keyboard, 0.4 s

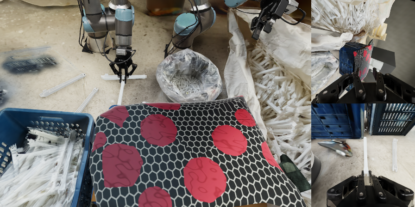R -116 786 641, -3 83 -55, -100 0 5, 18. L 379 419 569, -38 36 -85, 17 -88 -45, 49. Camera 842, 5 84 54, 100 -6 0

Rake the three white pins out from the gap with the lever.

R> a4 s9 x18 L> x1
